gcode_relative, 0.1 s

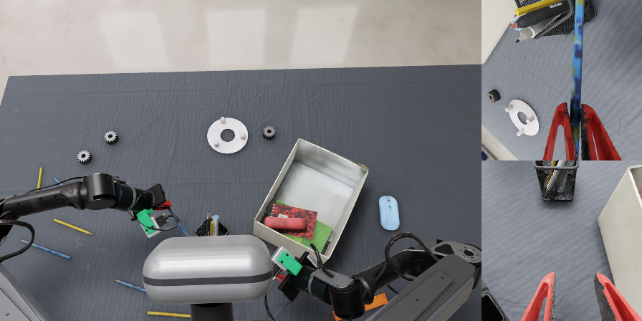R 207 -151 178, 43 48 -76, 75 -66 1, 30. L 389 143 184, 13 -46 -88, -28 84 -48, 6. Camera 27 -46 1208, 43 -2 -90, -5 -100 0

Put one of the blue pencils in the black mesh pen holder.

T1 G91 G1 X0.0 Y0.0 Z0.0 A0.0 B0.0 C0.0 S30.3
T2 G91 G1 X-5.6 Y-19.6 Z13.8 A1.8 B-9.2 C-9.6 S0.0
